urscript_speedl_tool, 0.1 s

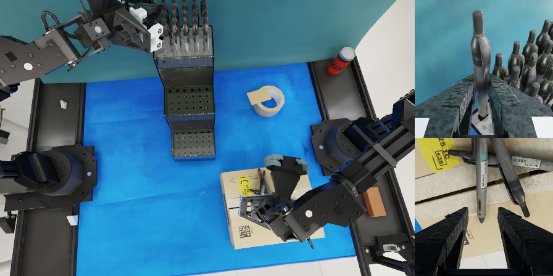R 147 599 -3, 1 99 12, 99 1 -15, 26. L -108 366 392, 57 33 75, 79 3 -62, 8. Camera 779, 0 96 29, 100 0 0

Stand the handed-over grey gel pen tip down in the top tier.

speedl(in_tool([0.000, 0.000, 0.000, 0.00, 0.00, 0.00]), a=5) # right
rq_move(128) # right
speedl(in_tool([0.000, 0.000, 0.000, 0.00, 0.00, 0.00]), a=5) # left
rq_move(255) # left
